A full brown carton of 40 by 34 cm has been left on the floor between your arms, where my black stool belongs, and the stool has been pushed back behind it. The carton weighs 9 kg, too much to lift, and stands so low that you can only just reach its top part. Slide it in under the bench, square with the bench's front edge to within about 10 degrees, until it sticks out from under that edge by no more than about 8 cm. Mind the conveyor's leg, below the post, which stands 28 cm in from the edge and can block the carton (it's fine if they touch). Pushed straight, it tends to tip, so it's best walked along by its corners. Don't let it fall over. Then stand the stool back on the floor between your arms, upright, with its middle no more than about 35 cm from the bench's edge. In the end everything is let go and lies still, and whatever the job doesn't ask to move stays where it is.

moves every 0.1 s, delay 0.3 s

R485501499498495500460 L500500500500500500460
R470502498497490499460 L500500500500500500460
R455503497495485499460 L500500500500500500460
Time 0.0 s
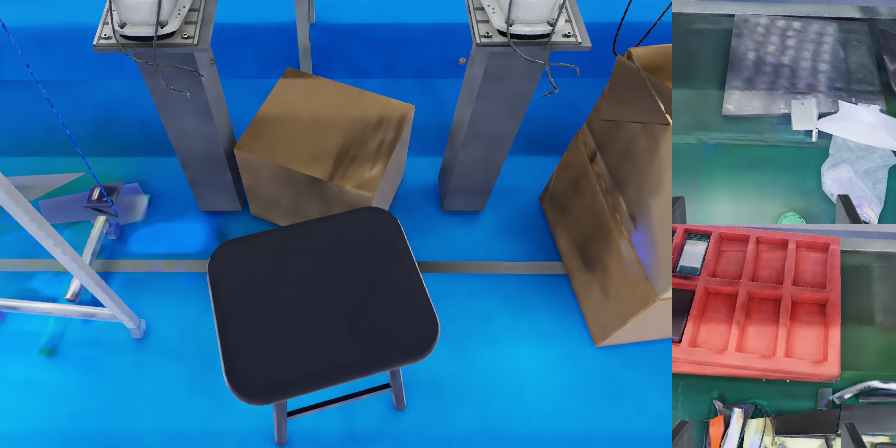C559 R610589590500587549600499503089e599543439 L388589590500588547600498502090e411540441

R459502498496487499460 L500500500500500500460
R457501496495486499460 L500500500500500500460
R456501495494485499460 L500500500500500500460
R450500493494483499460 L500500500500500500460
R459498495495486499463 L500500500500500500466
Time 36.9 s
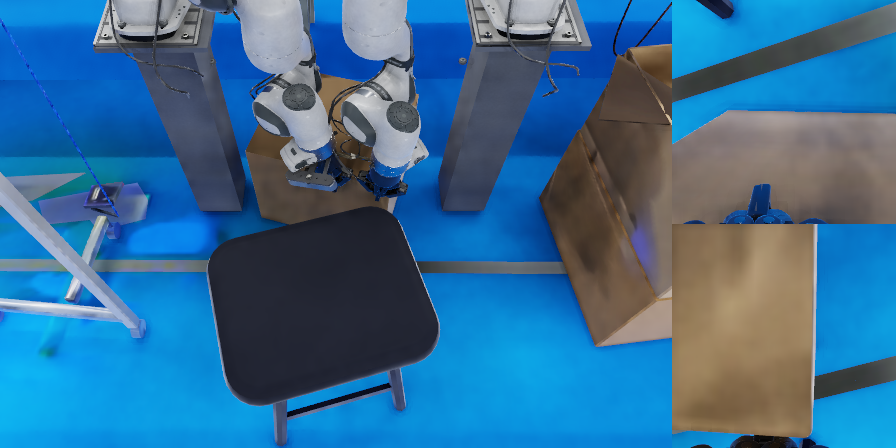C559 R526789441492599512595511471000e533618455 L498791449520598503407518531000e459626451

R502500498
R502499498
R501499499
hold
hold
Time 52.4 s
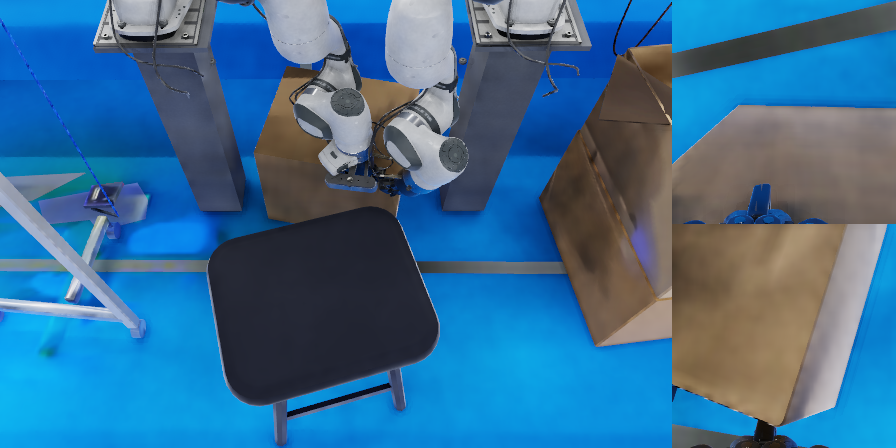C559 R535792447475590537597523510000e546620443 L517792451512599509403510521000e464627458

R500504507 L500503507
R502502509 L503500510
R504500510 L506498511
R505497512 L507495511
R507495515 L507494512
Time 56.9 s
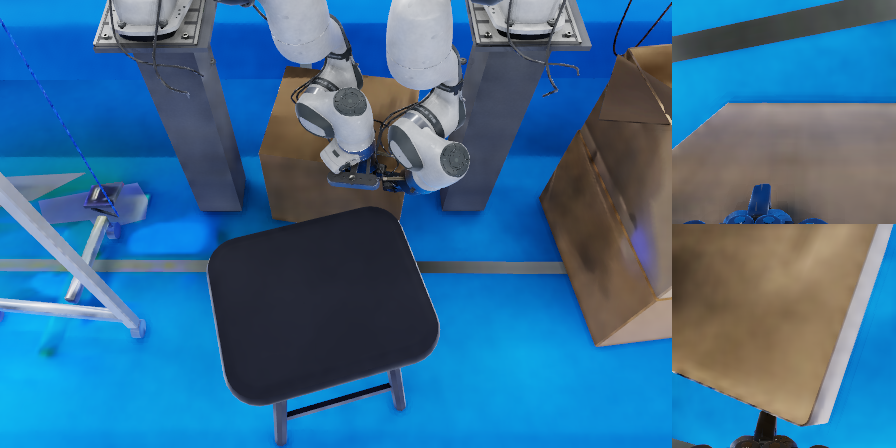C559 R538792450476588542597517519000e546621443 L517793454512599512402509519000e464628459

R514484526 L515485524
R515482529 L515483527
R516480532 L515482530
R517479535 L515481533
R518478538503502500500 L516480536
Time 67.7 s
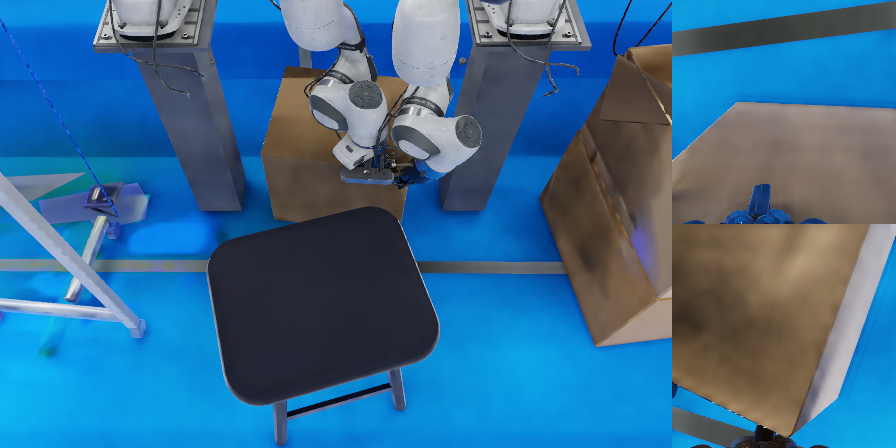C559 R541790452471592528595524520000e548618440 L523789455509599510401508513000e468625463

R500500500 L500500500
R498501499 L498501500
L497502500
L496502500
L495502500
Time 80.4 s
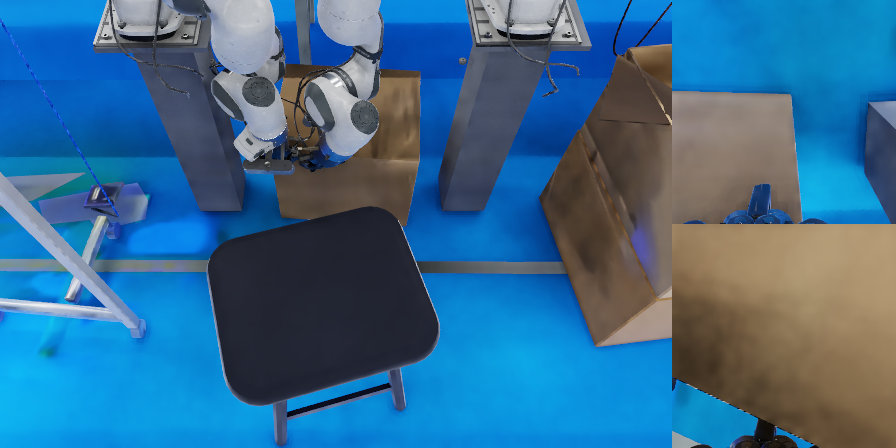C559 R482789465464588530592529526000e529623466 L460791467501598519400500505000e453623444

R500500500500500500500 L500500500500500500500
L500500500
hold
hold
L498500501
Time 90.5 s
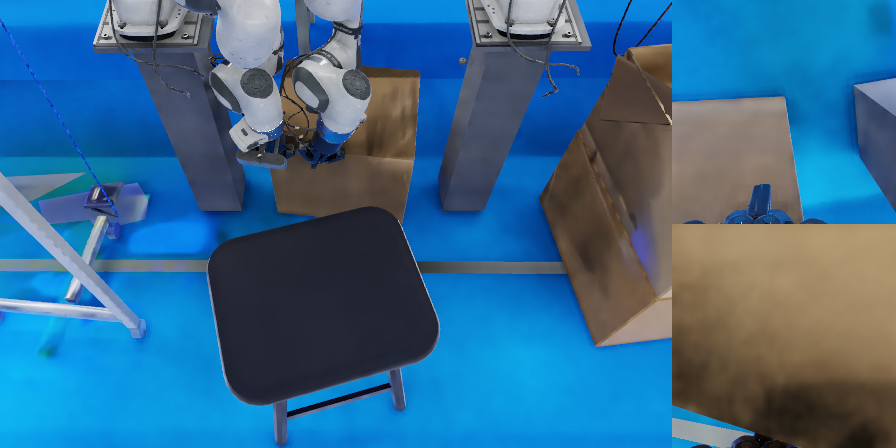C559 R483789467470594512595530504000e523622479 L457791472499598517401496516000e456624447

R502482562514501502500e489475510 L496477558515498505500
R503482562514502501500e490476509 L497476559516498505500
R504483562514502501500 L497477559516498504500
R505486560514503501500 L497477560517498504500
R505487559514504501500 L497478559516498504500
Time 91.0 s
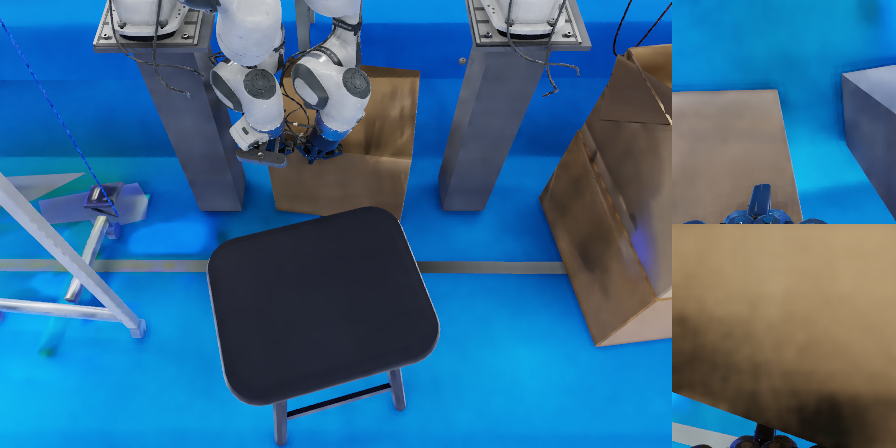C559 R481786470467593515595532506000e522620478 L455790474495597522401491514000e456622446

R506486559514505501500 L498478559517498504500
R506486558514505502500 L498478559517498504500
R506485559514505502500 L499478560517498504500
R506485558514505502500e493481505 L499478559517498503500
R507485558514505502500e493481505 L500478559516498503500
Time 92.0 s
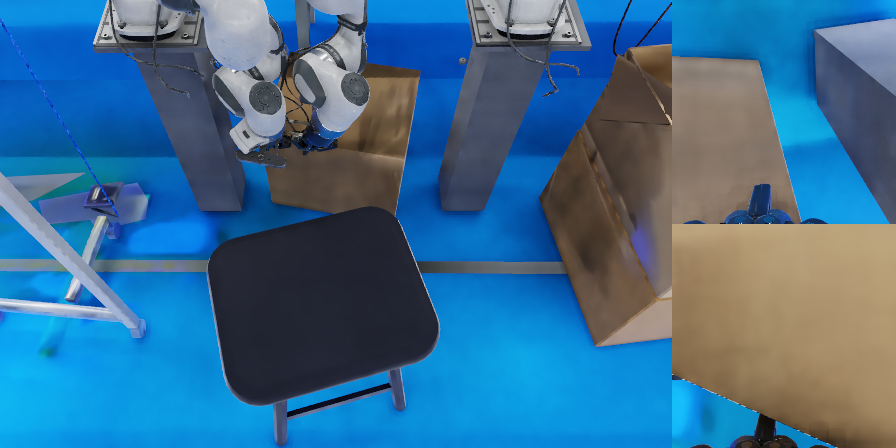C559 R477784475464590526593535510000e521617477 L451786481487591538402482509000e451619440

L500500500500500500500
hold
hold
hold
hold
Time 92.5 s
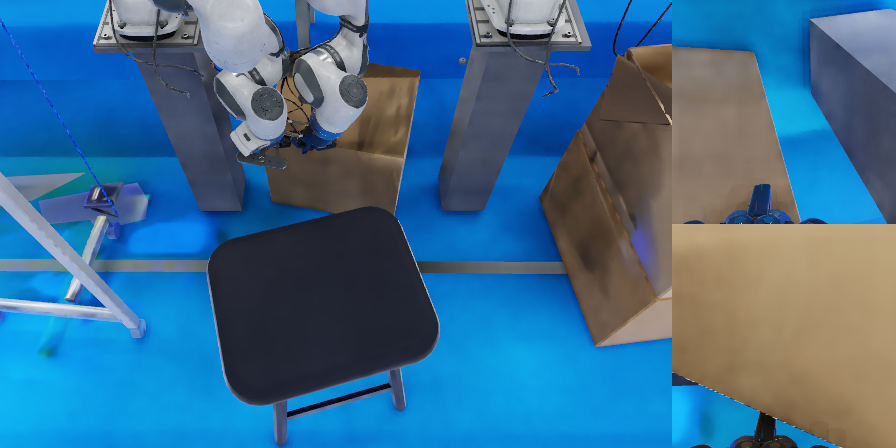C559 R477783476465589528594534510000e522617476 L451786482485590542402481507000e449618439

hold
hold
hold
hold
R509500494502501499500 L505500496
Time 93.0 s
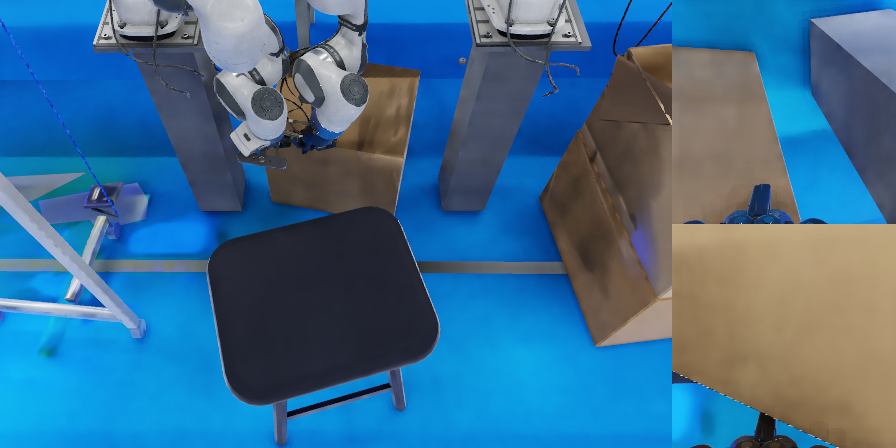C559 R477783476464589527593534510000e522617476 L451786482485590542402481507000e449618439

R518500488503500499500 L509500492498500499500
R532501484505500498500 L521500488496500498500
R543500480507499498500 L531500486495500497500
R539498482507500499500 L530499489496500497500
R542497483508500499500 L535499488495501497500
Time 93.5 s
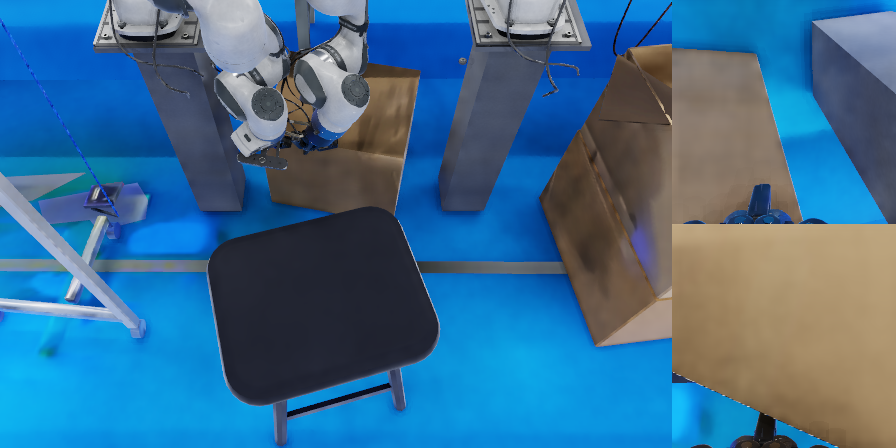C559 R478784475465589527594534510000e522617475 L452786481486590541402482507000e450618439

R543497484508500499500 L539499486494501497500
R537495488507500499500 L535499487494501498500
R539496489507500499500 L539499487494501497500
R540497490508500499500 L542500487494502497500
R538497491508501499500 L540500487494502497500
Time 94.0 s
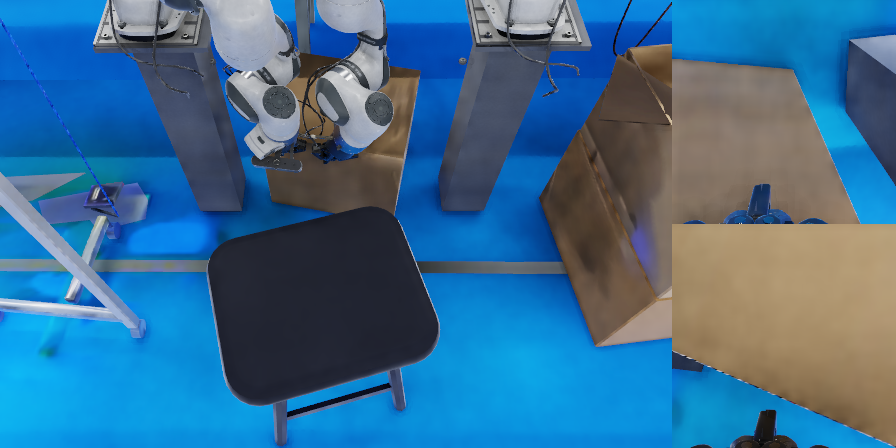C559 R493786469466588532594531514000e525617468 L463787476491593536401488507000e453618441

R540498491508500499500 L543501487494502497500
R541500491508500499500 L545502488493502497500
R540500493508499499500 L545503489493503496500
R541501494508499499500 L548505491493503496500
R541502495508499499500 L549507492493503496500
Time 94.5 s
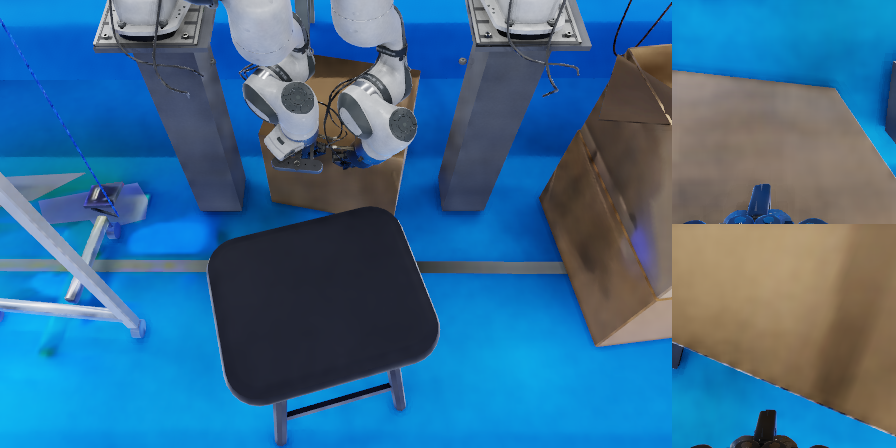C559 R505788466467587537594529516000e529618462 L477788472496595530400493507000e458618446

R542502495508500498500 L550510492493502496500
R542503495507500499500 L551512493493502495500
R541503495507500499500 L552513494494503495500
R541504496506499499500 L552514495494503496500
R531501497505500499500 L540513496495503497500e510517527
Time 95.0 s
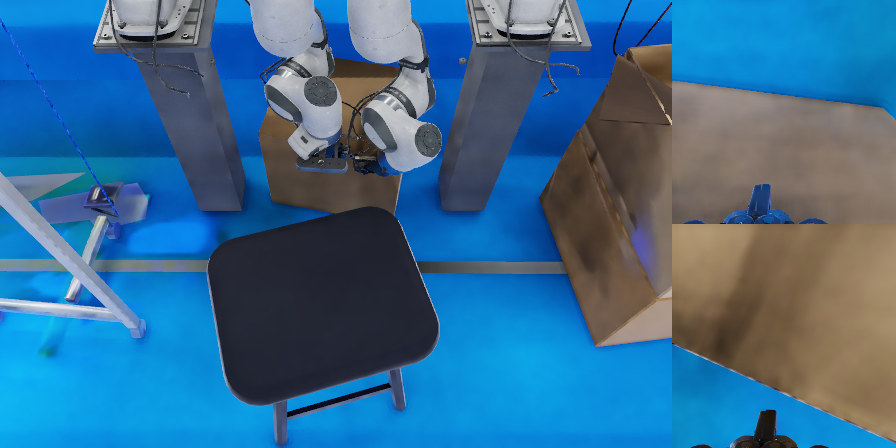C559 R519791464468585542594527519000e533621457 L494789468501598522400500507000e464619453

R530502497504500500500 L539513497497503499500
R529502497504501500500 L539514497
R524500501503501500500 L530511502
R518497506503501500500e510499487 L522507507
R512493509e508495488 L513503513
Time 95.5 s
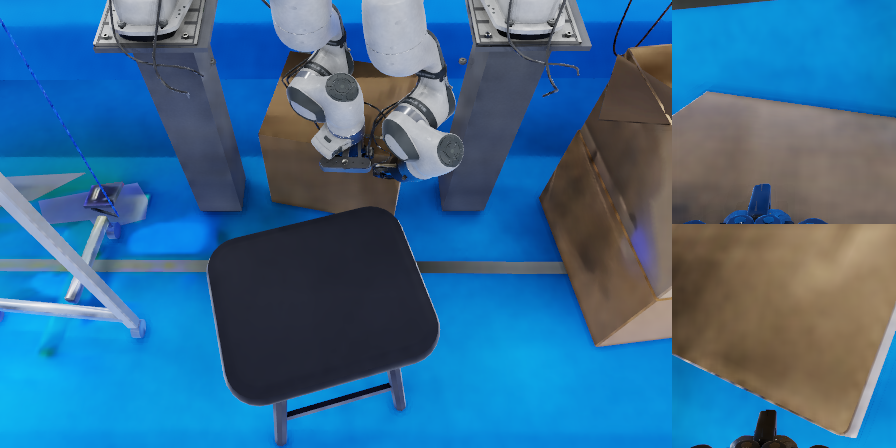C559 R531794463468584545595525521000e537625454 L510792467507599516401505508000e468624461

R510490513 L508500517
R512488518503501500500 L507497519
R513485522503501499500 L508494524
R515483526503501499500 L509491528
R516481530504501498500 L511489532
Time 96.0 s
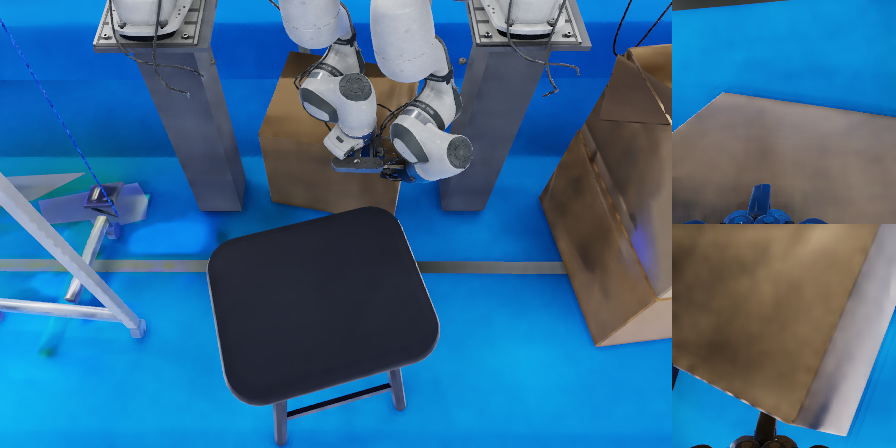C559 R534795463467583545594526521000e539626452 L516793467507599514401506508000e469626465

R517479533505501498500 L512487535
R517478536506501498500 L512485538
R518478537506501498500 L513484540503501500500
R518478539506502498500 L513483542504501500500
R519479541507502498500 L514483543505500499500
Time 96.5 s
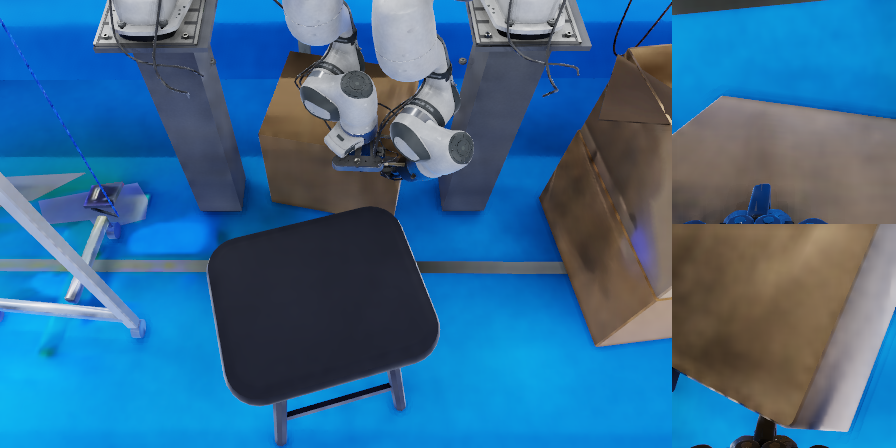C559 R535795463466584542594527521000e540625451 L516793467506599512401505509000e470626467

R520479542507502498500e499484493 L515482544505500499500
R522480543507502497500e499485493 L517482545506499498500e511485510
R523480545507502497500 L519482547507499497500
R525480547508502496500 L520482548508498497500
R527480549508502496500 L522482550508497496500
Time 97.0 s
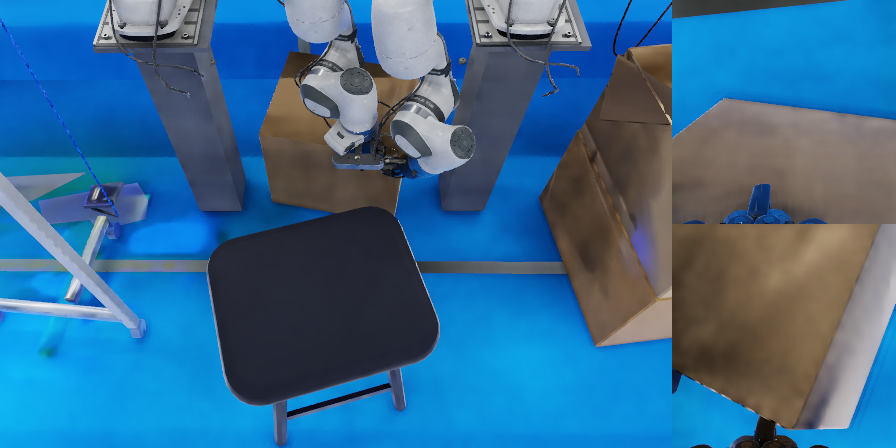C559 R535793464466585541594527521000e539623450 L517792467507599511401506510000e471625468

R528480550508502495500 L522482551509497496500
R528480551508502495500 L523482552509497495500
R528481551508502495500 L523482552510497495500
R528482551508502495500 L523482552510497495500
R500500500500500500500 L500500500500500500500
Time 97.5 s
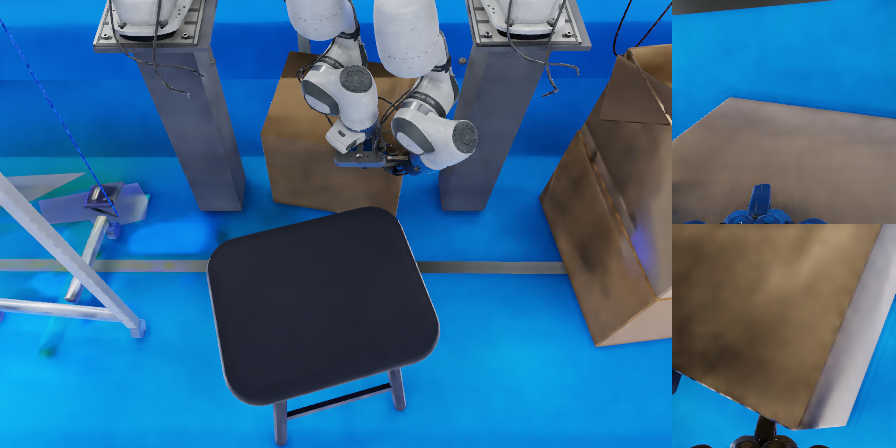C559 R537792465467586540594526521000e540622449 L518791468509599511401509508000e471625468

R500500500
hold
hold
R502500500
R503499500
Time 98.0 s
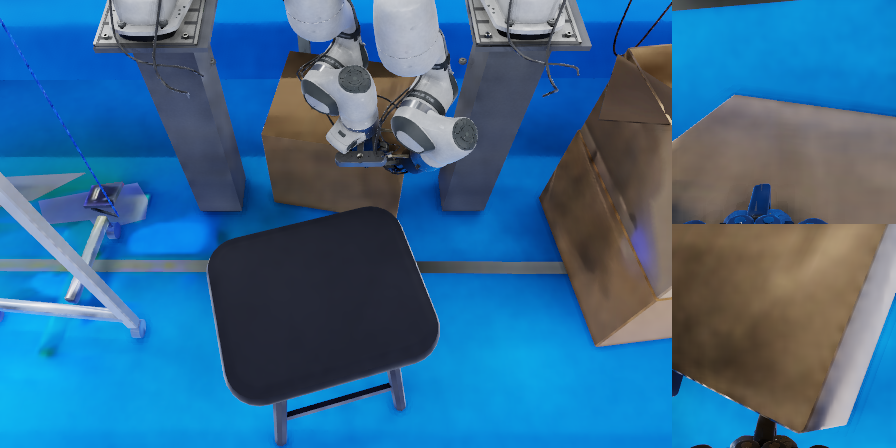C559 R537792465467586539594526522000e540621449 L519790469511599512401510507000e471625467

R503499500
R503499500
R503499500
R503499500
R503499500
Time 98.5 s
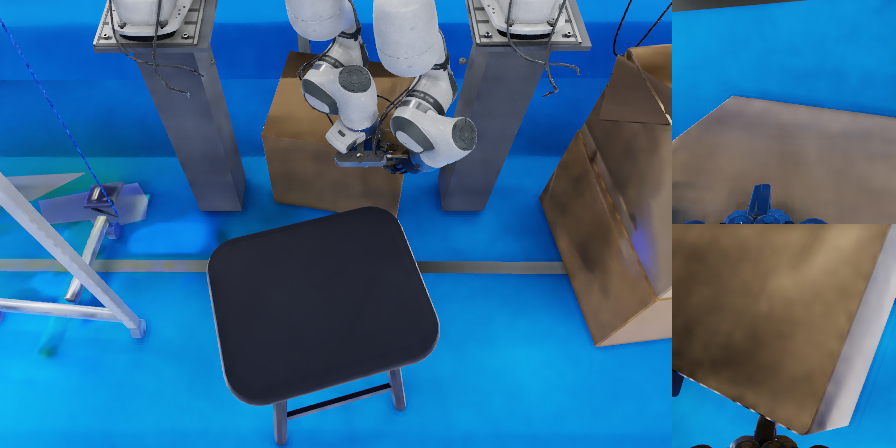C559 R537792466467586539594526522000e540621449 L519791469511599512401510507000e471625467

R503499500
R504500498503500499500 L504502497500498499500
R504501496506501498500 L507505493500497499500
R504503496507501498500 L510508493500496499500
R503504496508501498500 L511511494500496500500
R501504502506500499500 L508510501500497500500
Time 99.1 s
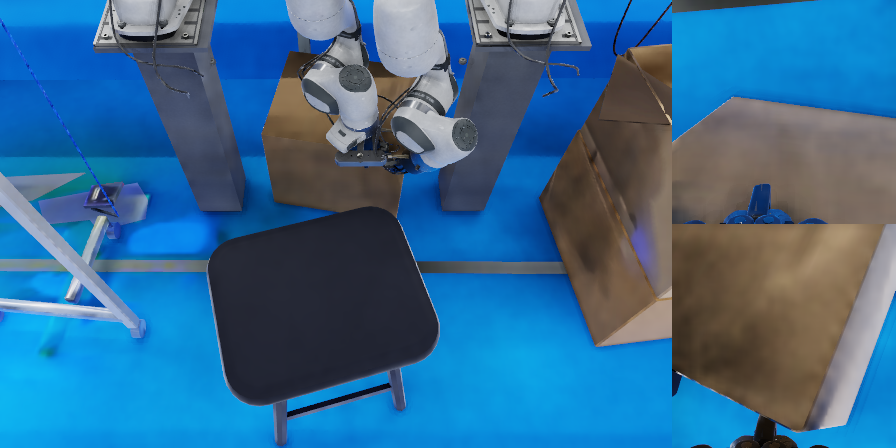C559 R538792465468586540594525521000e540622449 L519791469511599511401510507000e471625468

R499503507503500500500 L506507507
R498500511 L504503512
R498498515 L503500513
R499496519e501497498 L503497518
R500494523e500495497 L504495523
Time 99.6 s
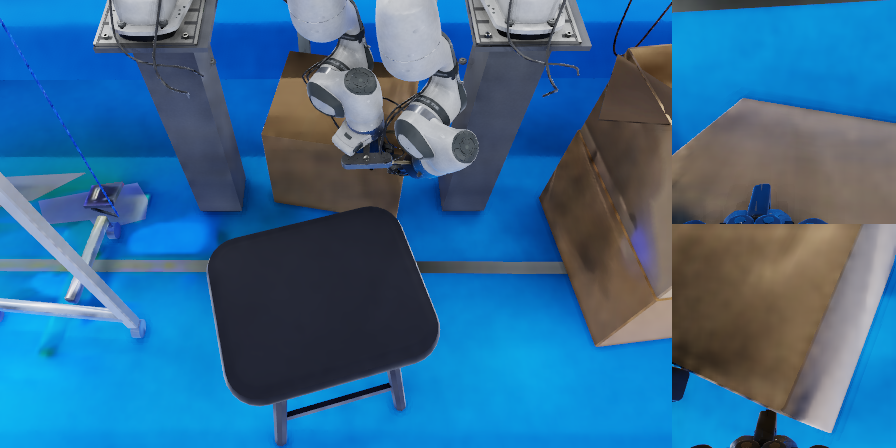C559 R540793465471584546595521522000e541623449 L523792468511599511401511504000e471627469

R501492526 L505493527
R502489530 L506490532
R503488533 L507489535
R503487535503500501500 L507487538
R504486537504500501500 L508486540503498501500
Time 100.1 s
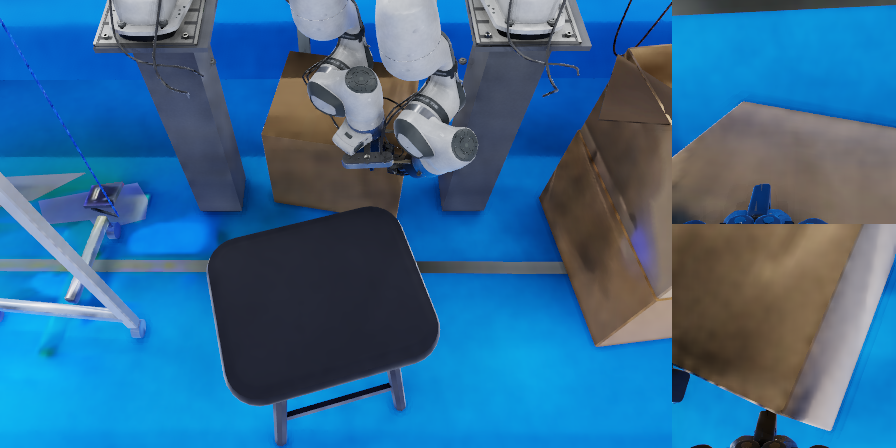C559 R540793465471585544595521522000e541623449 L523792468511599509401511504000e472627471

R504485539505501501500 L508485542504498501500
R505484540505501501500 L509485543504498500500
R505484540505501501500 L509485543505497499500
R506484541505501500500 L510485544505497499500
R506485541505501500500 L510486544506496499500
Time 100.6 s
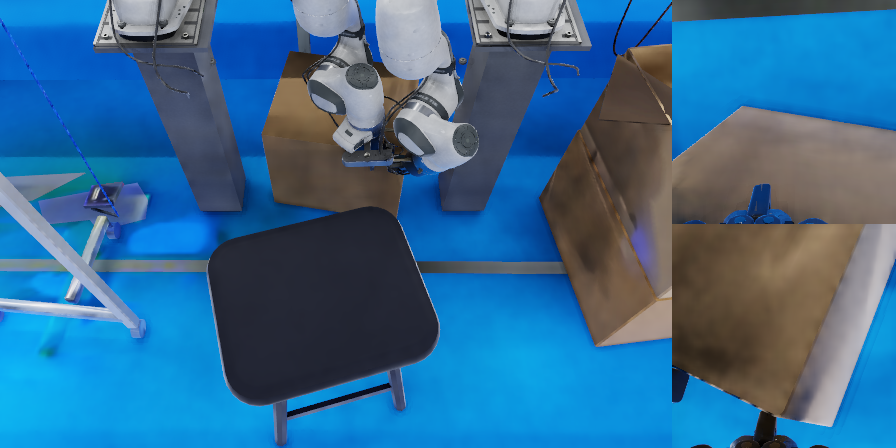C559 R540792465471586542595522522000e541622449 L523792468511599507401510504000e473627473

R507485542505501500500 L511486545506496498500
R508485543505501499500 L512486546506496498500
R509484544506501499500 L513485546506495497500
R510484545506502499500 L513485547507495497500
R511484545506502499500 L514485548507494497500
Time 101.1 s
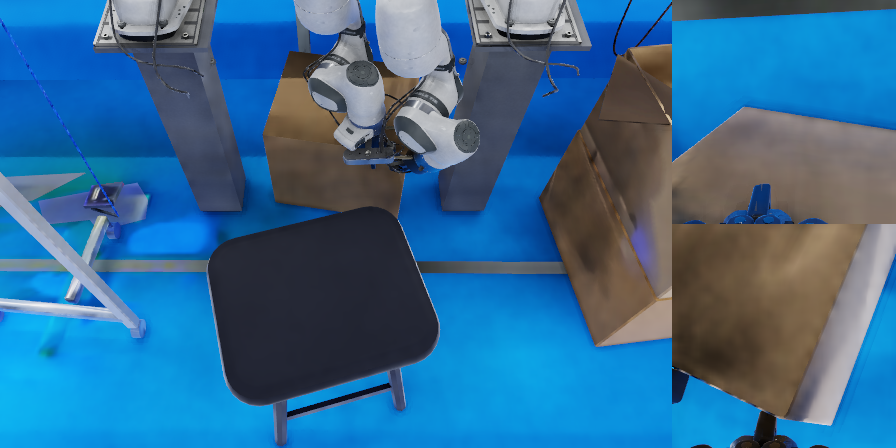C559 R541792466471586542595521523000e540621448 L524791468512599507401511504000e473626473

R512485546506502499500 L514487547507494497500
R500500500500500500500 L500500500500500500500
hold
hold
hold
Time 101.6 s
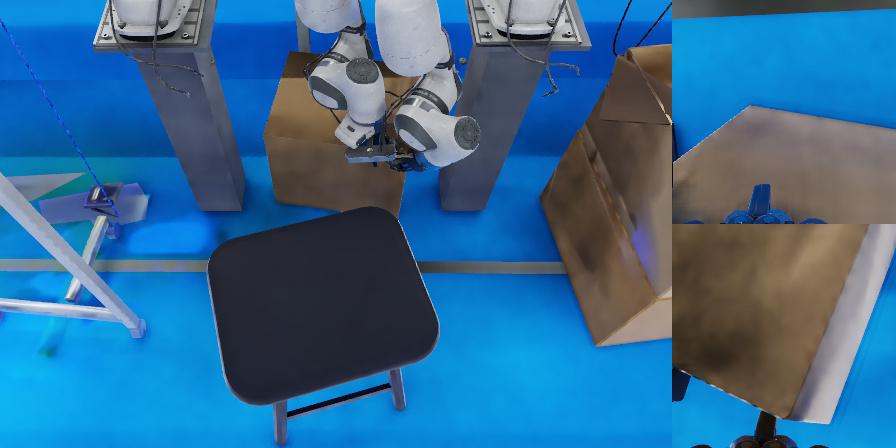C559 R542791466471587541595520523000e540620448 L525790469513599506401513503000e473625474

R498503499501499501500 L496504498502500502500
R496506497502498503500 L491508495504499504500
R495509497502498504500 L487513496505499506500
R492512498503497504500 L483516497506498507500
R495509504502497504500 L489513504505498505500
R497505511502497503500 L496508510504498502500
